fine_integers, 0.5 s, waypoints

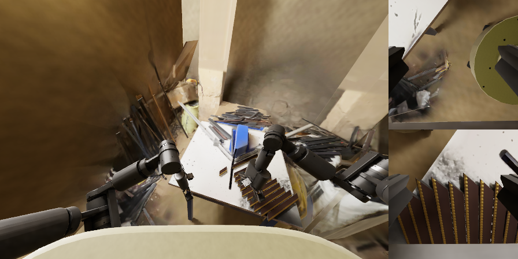R 439 -277 198, 0 1 -100, 94 34 0, 78. L 451 33 194, 7 -16 -98, -92 -39 0, 78. Base. Camera 113 -1 840, 80 -1 -60, -1 -100 1
43884,-27728,19810,-17991,-25716,-72,7760,45053,3252,19361,25306,-16732,2202,7760,0,0,0

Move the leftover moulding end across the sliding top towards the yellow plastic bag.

43885,-27727,19811,-17998,-25711,-91,7760,45049,3228,19358,25301,-16728,2210,7760,2574,-134,193
